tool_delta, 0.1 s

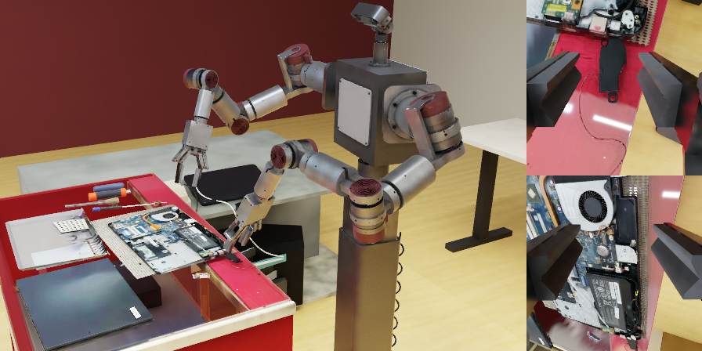R -251 723 1916, -21 90 -37, 83 37 42, 51. L -77 784 1586, -35 86 36, 71 -1 70, 42. Camera 839, 0 34 94, 100 0 0

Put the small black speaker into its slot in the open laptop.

R500500500500500500499 L489497517500500499490
